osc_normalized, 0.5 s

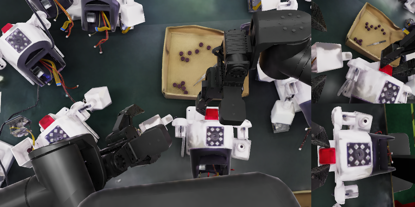R 273 -146 151, -34 5 -94, 12 99 1, 36. L 246 19 165, 39 -40 -83, -89 -38 -24, 83. Camera 159 13 979, 18 -1 -98, -6 -100 0

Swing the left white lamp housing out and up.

[0.000, 0.000, 0.000, 0.000, 0.000, 0.000, 0.52, -0.001, 0.008, -0.003, 0.000, 0.000, 0.000, -0.77]
